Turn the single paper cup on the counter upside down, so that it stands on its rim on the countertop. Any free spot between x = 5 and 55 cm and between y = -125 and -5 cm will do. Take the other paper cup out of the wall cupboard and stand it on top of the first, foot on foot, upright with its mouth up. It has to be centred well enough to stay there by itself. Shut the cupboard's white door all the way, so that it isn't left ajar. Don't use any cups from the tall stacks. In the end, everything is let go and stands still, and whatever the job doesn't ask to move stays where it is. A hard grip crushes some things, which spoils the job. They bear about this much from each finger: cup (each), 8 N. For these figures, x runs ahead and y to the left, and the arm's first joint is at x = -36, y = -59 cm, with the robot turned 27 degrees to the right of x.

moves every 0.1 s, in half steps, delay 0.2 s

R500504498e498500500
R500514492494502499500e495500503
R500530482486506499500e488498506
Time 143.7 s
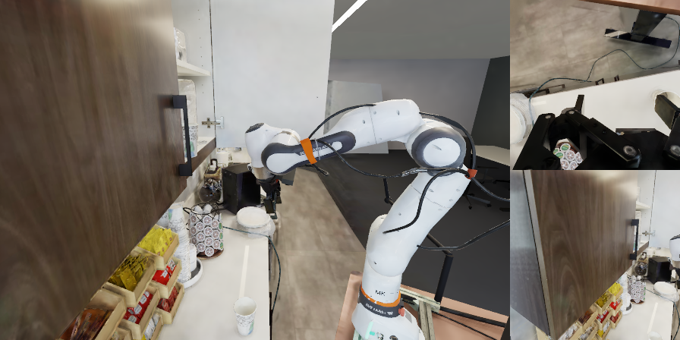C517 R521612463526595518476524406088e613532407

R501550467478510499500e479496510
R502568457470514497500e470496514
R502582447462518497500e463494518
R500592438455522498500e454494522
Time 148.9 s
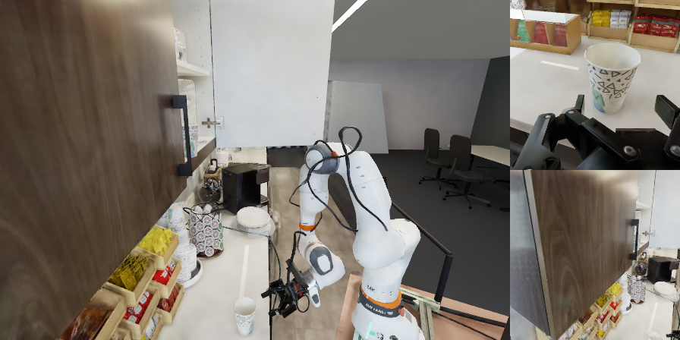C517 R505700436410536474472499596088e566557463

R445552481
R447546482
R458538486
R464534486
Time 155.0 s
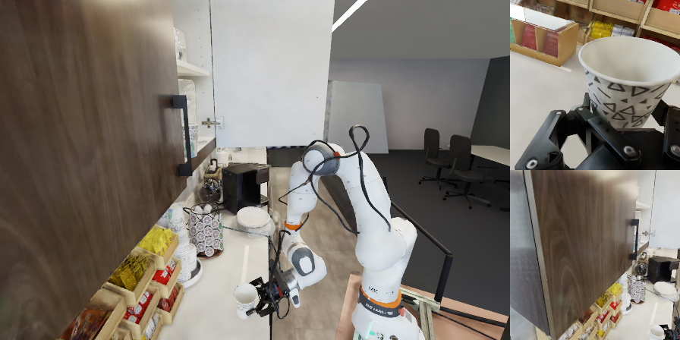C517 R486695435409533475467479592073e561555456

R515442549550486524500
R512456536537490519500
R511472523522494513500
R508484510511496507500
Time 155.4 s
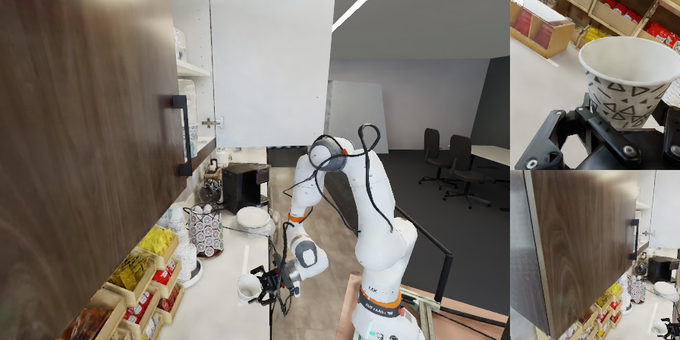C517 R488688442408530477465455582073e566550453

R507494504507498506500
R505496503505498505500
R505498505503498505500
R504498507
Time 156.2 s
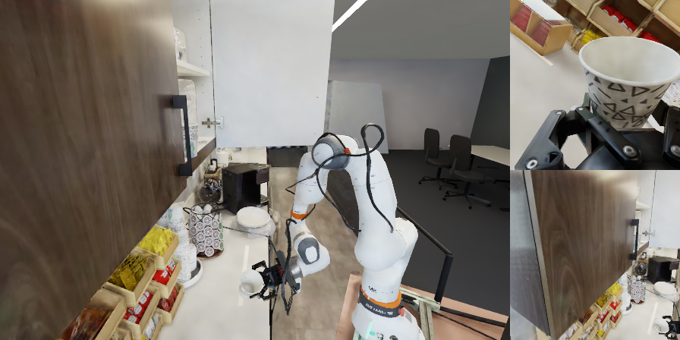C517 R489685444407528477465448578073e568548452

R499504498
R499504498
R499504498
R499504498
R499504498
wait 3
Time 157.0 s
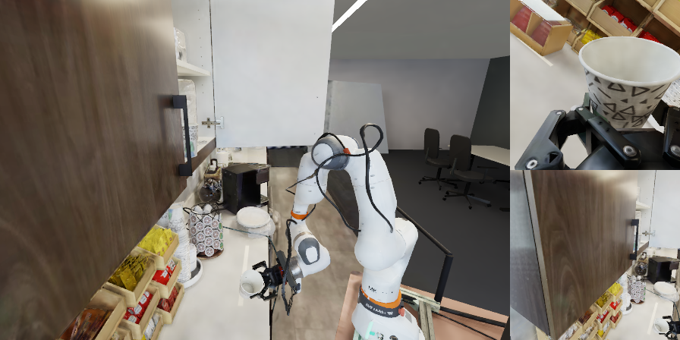C517 R489685444407528477465448578073e568548453

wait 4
R499498531515500506500
R503494560530500511500
R504496563528500513500
R507496576532500513500
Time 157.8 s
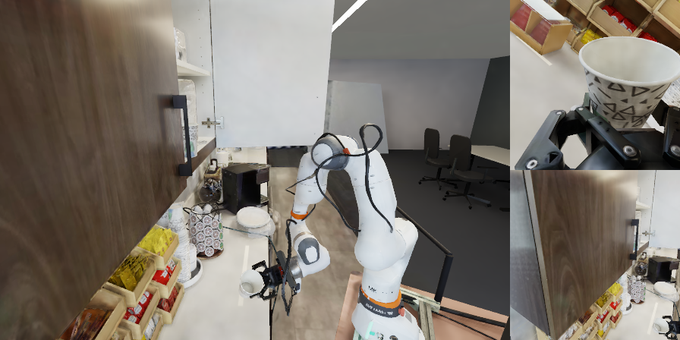C517 R489684447406527478466443575073e568549453

R509496584537500517500
R507498567530500513500
R508498574533498516500
R506496579537498517500
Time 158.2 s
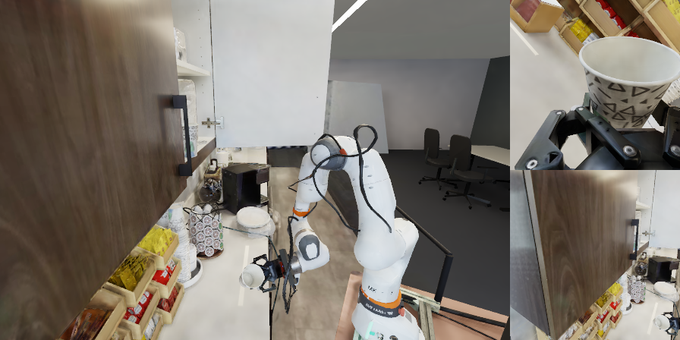C517 R489683457405524482470430565073e569550456

R505496567530498513500
R505498575534500514500
R506496581537498517500
R505496567530498513500
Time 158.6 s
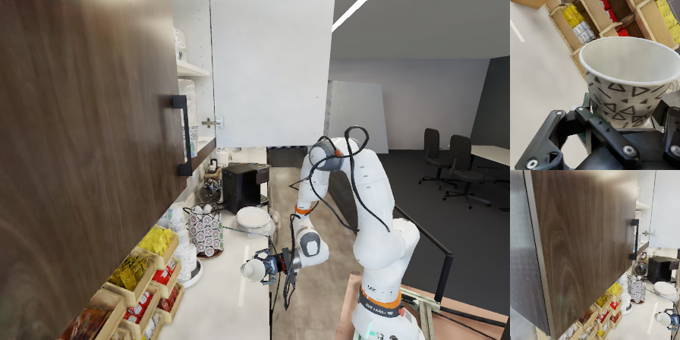C517 R490682467403520485475418552073e570552460

R505498575533498516500
R506496581537498517500
R506498565532498513500
R506502573536500514500
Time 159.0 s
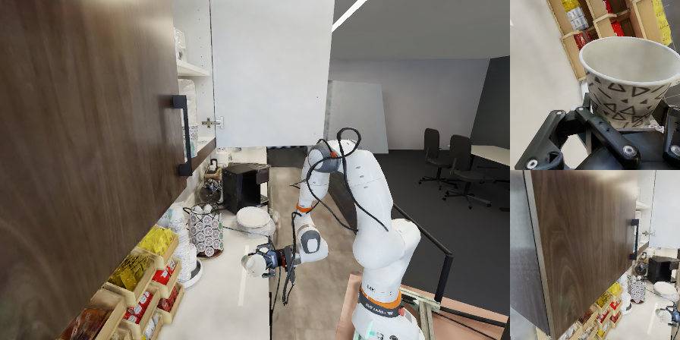C517 R491681478402515487482409536073e571555464

R504502579539500517500
R502502562532500513500
R505506569534500514500
R503506575539500517500
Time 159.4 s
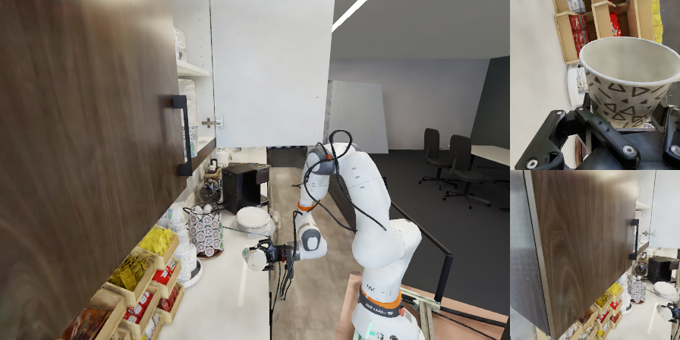C517 R491680488401510490489402518073e571559468

R503510585547500519500
R503514593551502520500
R503522593553502518500
R504526591553502518500
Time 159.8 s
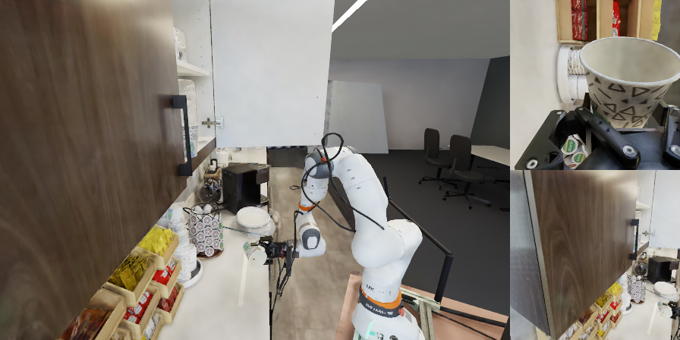C517 R492681499400504492496400498073e571564473

R503528587553504518500
R501530586553504520500
R499530584553504520500
R499532584555504519500
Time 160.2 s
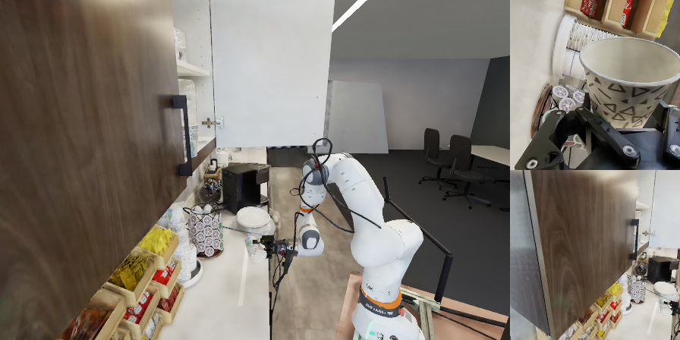C517 R493684512400497494504404472073e571573479

R500532582555506519500
R498530578555506519500
R499528574555508519500
R500528570556508517500
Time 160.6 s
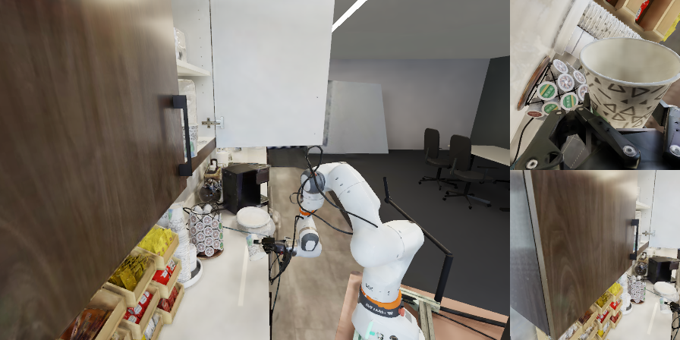C517 R493688523401490495511416447073e571584485

R500528564556510517500
R501526560556512515500
R500526555556514515500
R500524553556514515500
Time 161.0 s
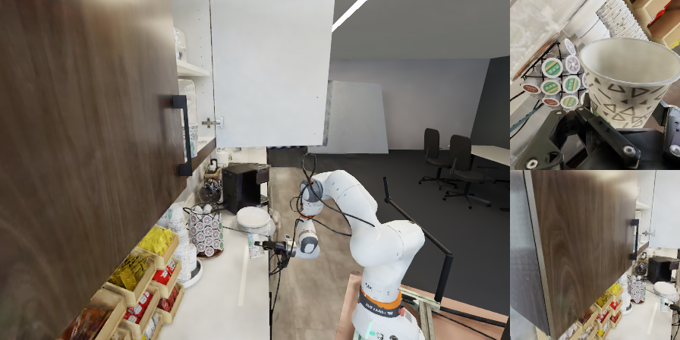C517 R494693531401484495514435426073e572594489

R501524549556514515500
R501524548556514515500
R500516537540512513500
R499516533539512511500
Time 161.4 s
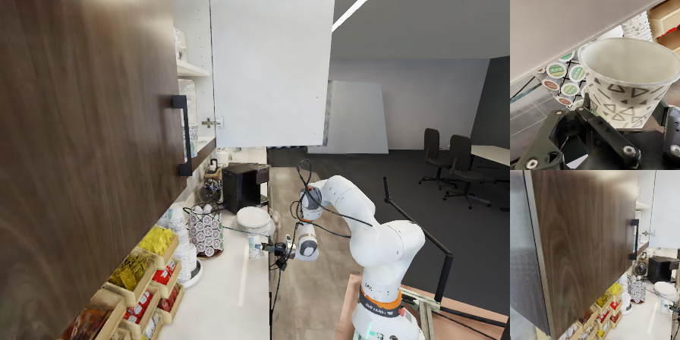C517 R495697536402480496513458410073e572603490

R498514528537512510500
R498512528537512510500
R498506524527508508500
R499506522525508508500
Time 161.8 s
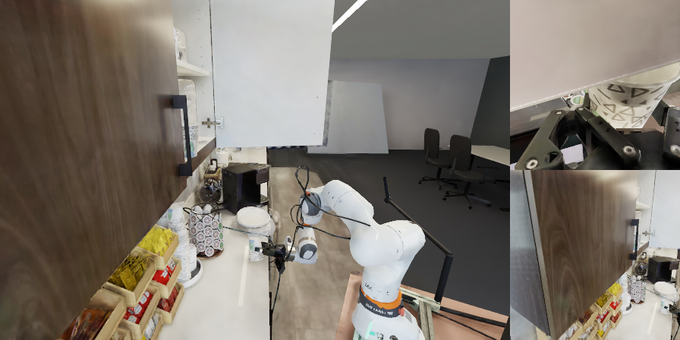C517 R495701539403477496510477403073e572610491

R499506522527508508500e483534492
R499508522529510509500e479536491
R497510520529510507500
R493508513521506505500
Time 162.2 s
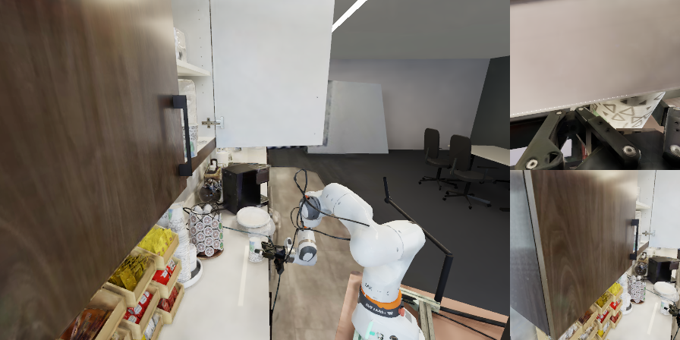C517 R495703540404474496507489401073e572614491

R491502512514504503500
R493498513508502502500
R495496513506502501500
R495496513506502501500
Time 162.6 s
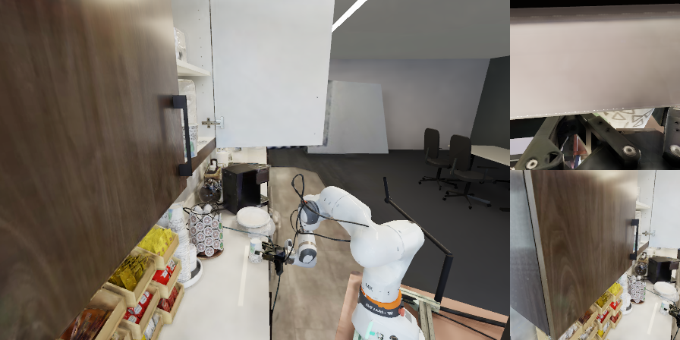C517 R495704541404472496505497400073e571618490

R495496511
R496496509
R497498505
hold
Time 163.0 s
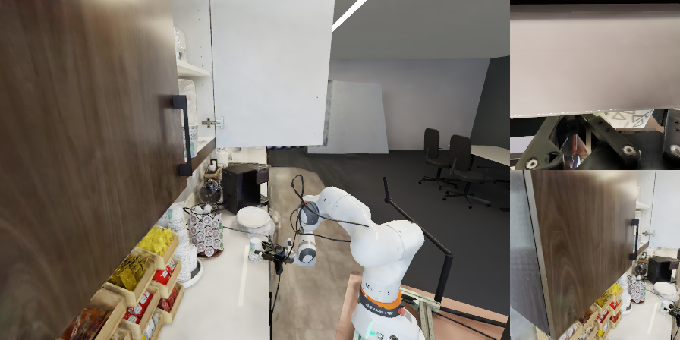C517 R495704542404472496504499400073e571618490

hold
hold
hold
R502498500498500500515
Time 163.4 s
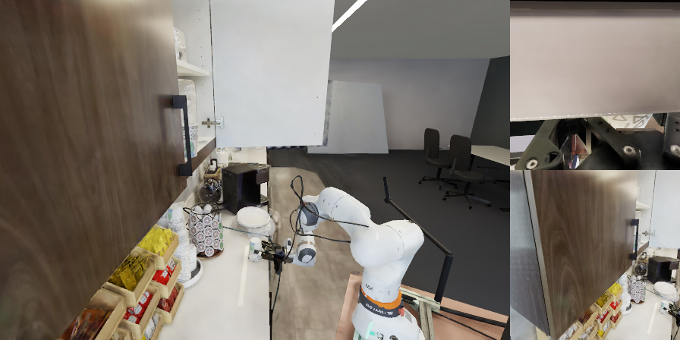C517 R495704542404472496504500400073e570619490

R500498500498500500515
R500498500498500500512
hold
hold
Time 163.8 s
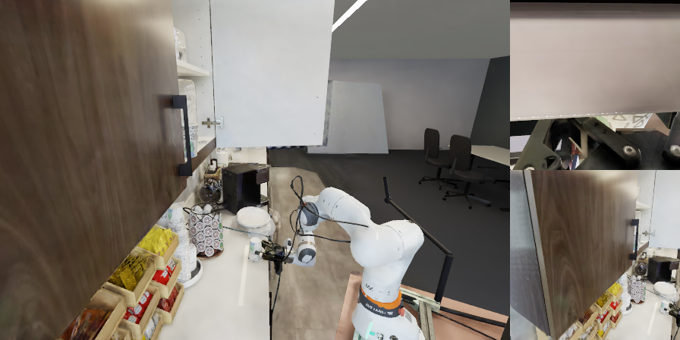C517 R495704542404472496504500400086e570619490

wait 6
R502456500
R504412499
R515376499501500496500
R521352497500498490500e474344478
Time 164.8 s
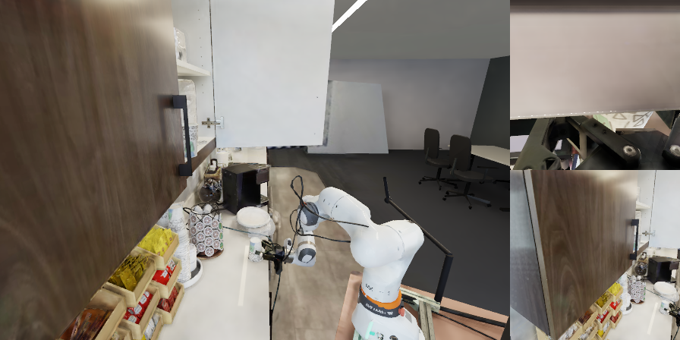C517 R495702543404471496504500400088e570617490

R533346489500494484500e475328466
R541348483501494480500
R531392481500496484500
R521434478498498489500
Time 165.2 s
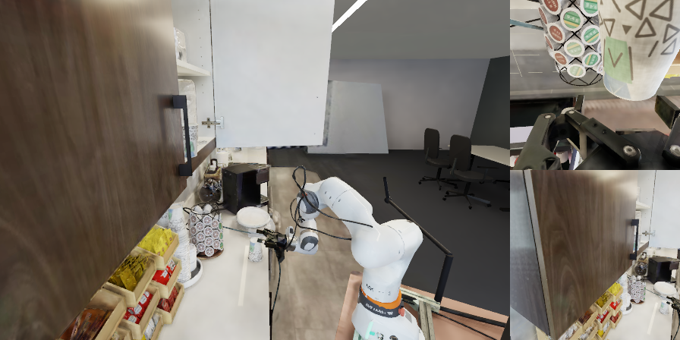C517 R498684545404473494506501400088e568602488

R511476478497500493500
R503502478497500493500
R500510482497500493500
R497508487
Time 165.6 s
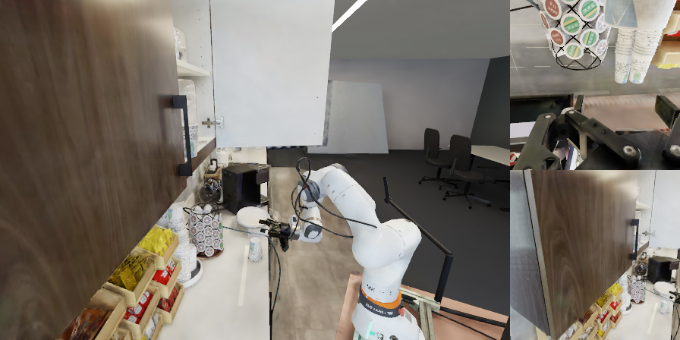C517 R501672544403477493507500400088e568588485

R497502493
hold
hold
hold
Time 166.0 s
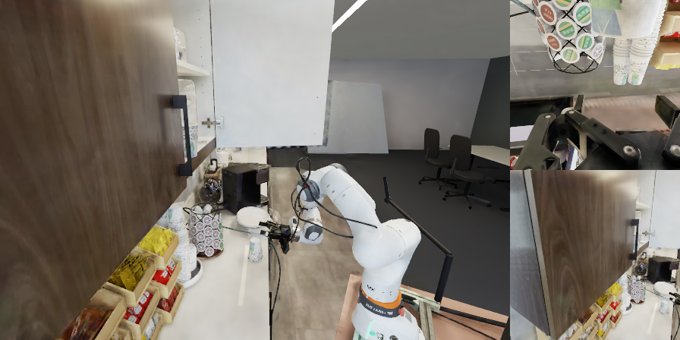C517 R501673542403478493507499400088e567588485

hold
hold
R500504498
R500504498
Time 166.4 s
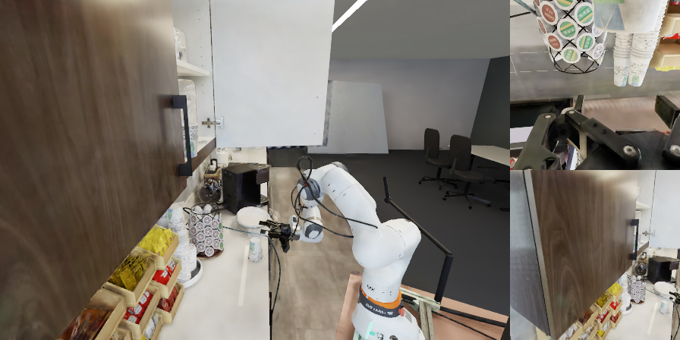C517 R501672542402479493507499400088e567586484

hold
hold
hold
R498502500e498504501
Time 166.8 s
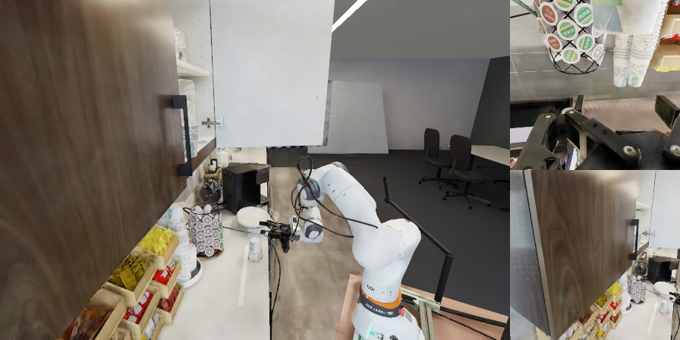C517 R501673542402480493507499400088e567586484

R497506495499496496500e491504496
R494510490498492491500e478500489
R490514483496486483500e464496479
R485514478493482476500e450492468
R481510475491480469500e439488455
R476504472490478463500e427482442
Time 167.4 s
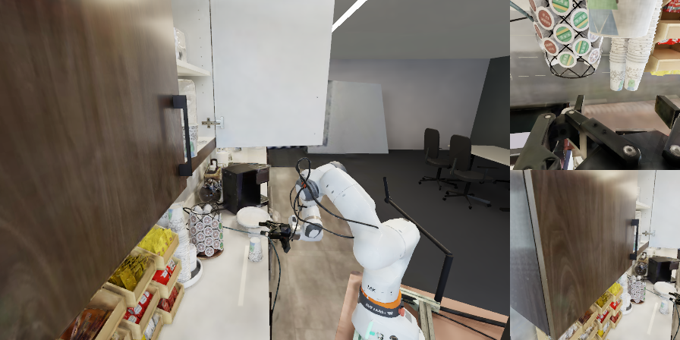C517 R501674540402484489511500401088e564586482

R471492473490478457500e422476429
R467474474492478453500e419470416
R461452475495480452500e420464403
R452426475497482450500e423456390
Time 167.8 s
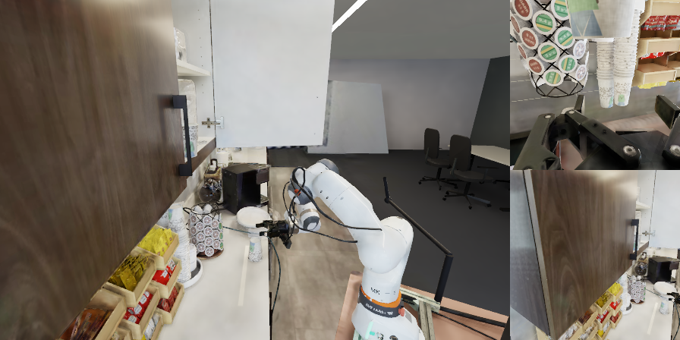C517 R497674537402502478522495403088e554584474

R443402470501486453500e428452377
R434376466504490456500e437448364
R425352458507494461500e446446352
R418330446510498465500e460444345
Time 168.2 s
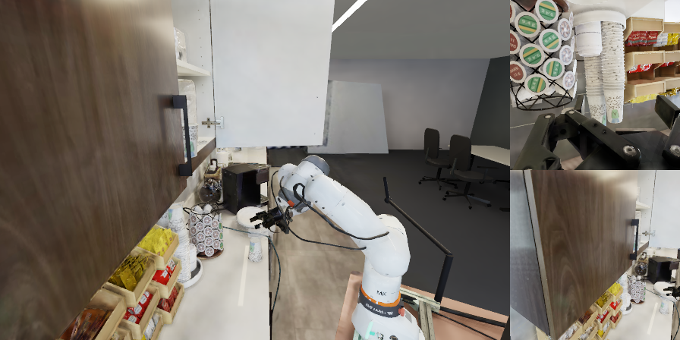C517 R490663533409526468531491405088e542578458

R415308433511500470500e474444338
R415290417511504478500e491442336
R420276402512506484500e507444335
R428268387510506492500e525444339
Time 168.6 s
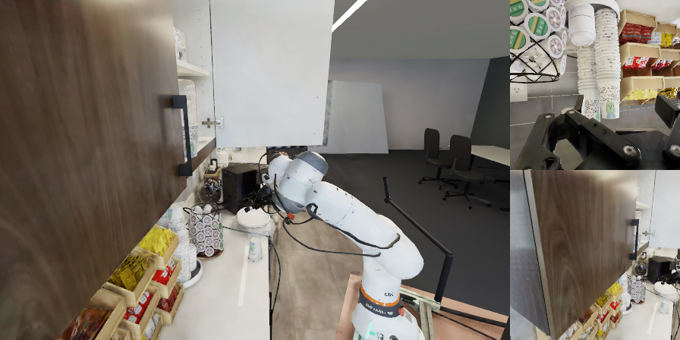C517 R478635526416544468533493406088e536570435

R439266375506506499500e539446347
R452268368503506505500e553450358
R468274363500506510500e563452369
R484284365497506514500e571456379
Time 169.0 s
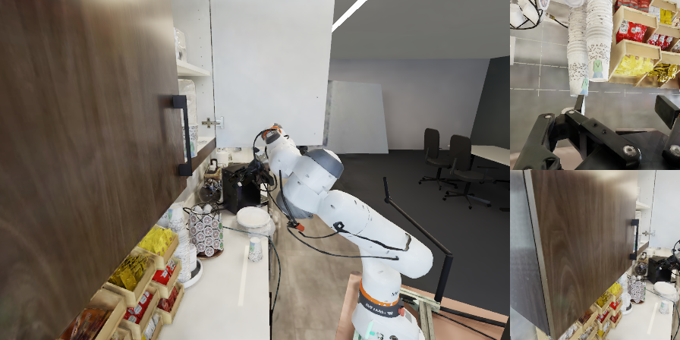C517 R467598509418550473531499405088e539562410

R496300368494504515500e576460392
R506318374492504517500e579464407
R514340386491502514500e576468421
R517362399491500514500e570474436
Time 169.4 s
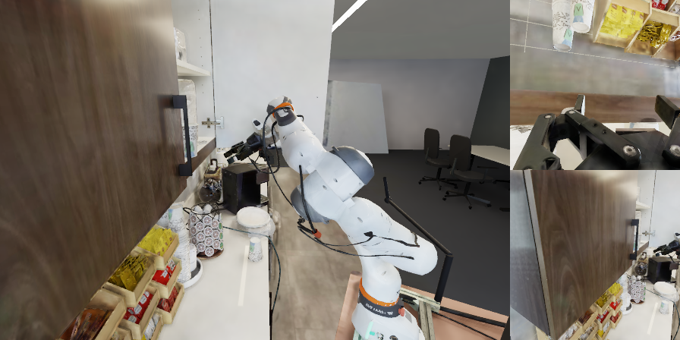C517 R466564490413544477527503404088e548556392

R515388415491498512500e561478450
R509414432492498508500e549484466
R502444449493498504500e534488477
R494468464496496501500e519494488
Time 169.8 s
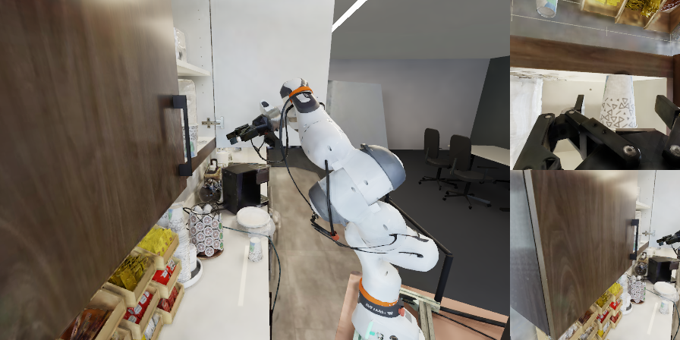C517 R471543477410536477525502403088e558553382

R488482473
R485488478
R485488478
R483488478
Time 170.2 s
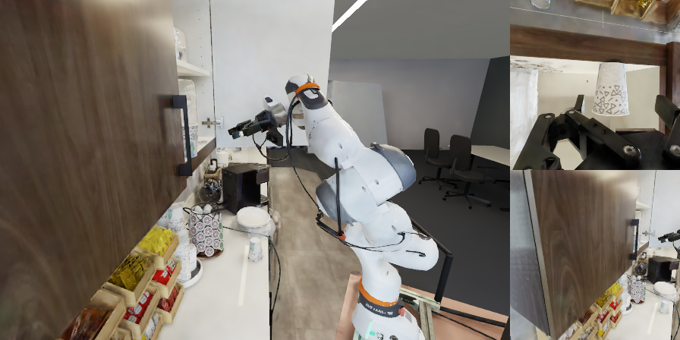C517 R472539474409534477525501403088e561551380

R484488480
R487488487
R491492494
R496496499
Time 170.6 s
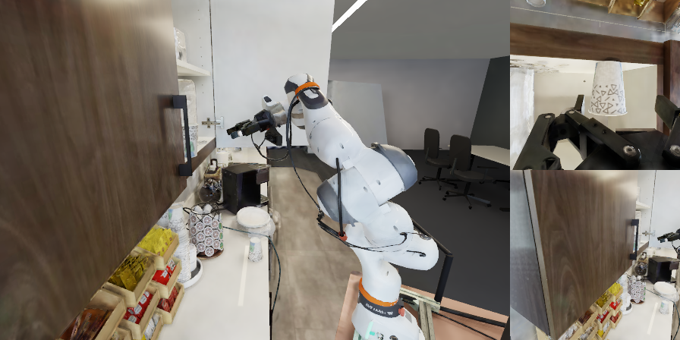C517 R471538472409534475527500404088e562551380

hold
R499502504
R499502506
R499502504
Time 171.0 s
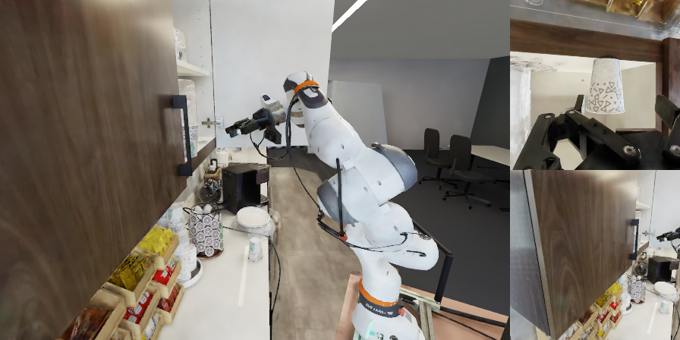C517 R470537471410534475527500404088e562551380

R499502504
R501500504
hold
hold
hold
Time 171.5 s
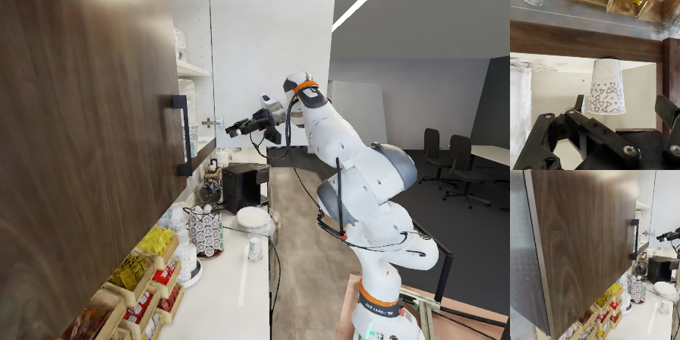C517 R470537471410534475527500404088e562551380

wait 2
R471502491
R442504483
R442502483
R429498479
